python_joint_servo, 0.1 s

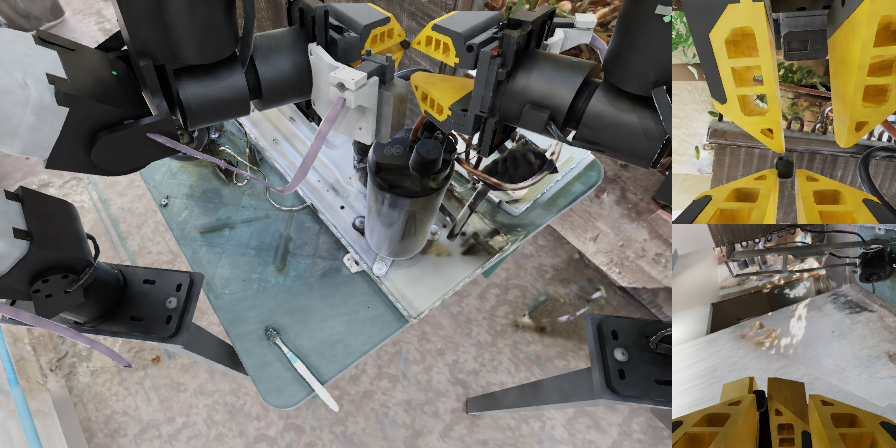R joints 52 68 18 37 -4 104, 209 -19 461, 54 81 -23, -33 -4 -94, 26. L joints -52 70 19 39 4 76, 218 15 470, 55 -81 -19, -32 1 -95, 7. Camera -89 7 722, 44 12 -89, 13 -99 -7
right.servo_j([0.908, 1.186, 0.307, 0.647, -0.066, 1.810])
right.gripper.move(0.026)
left.servo_j([-0.911, 1.220, 0.336, 0.689, 0.070, 1.320])
left.gripper.move(0.007)

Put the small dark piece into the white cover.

right.servo_j([0.915, 1.212, 0.349, 0.652, -0.062, 1.812])
left.gripper.move(0.004)
